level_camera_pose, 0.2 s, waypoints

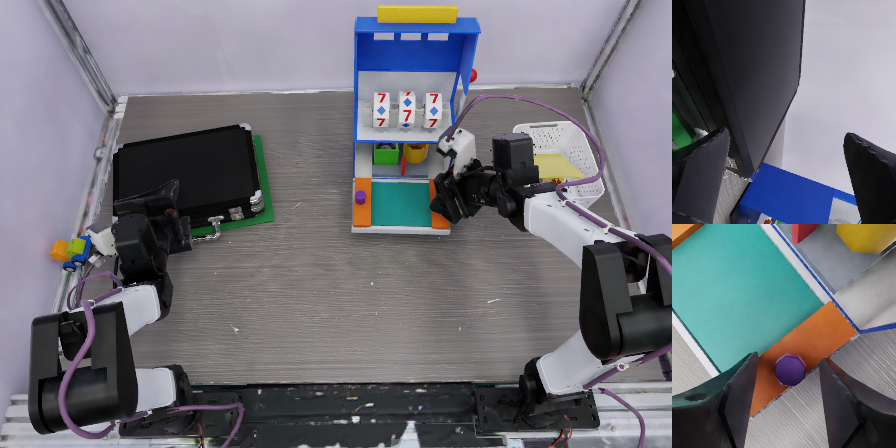R 182 864 545, -60 60 53, 67 1 74, 45. L -325 848 528, -19 37 91, -7 -93 36, 84. Camera 970, -2 87 49, 100 2 0
R546716386440560553567501574045 L419712382481537591493407536084

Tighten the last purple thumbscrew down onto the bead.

R546715387440559554567501574045 L419712382481537591493407536085
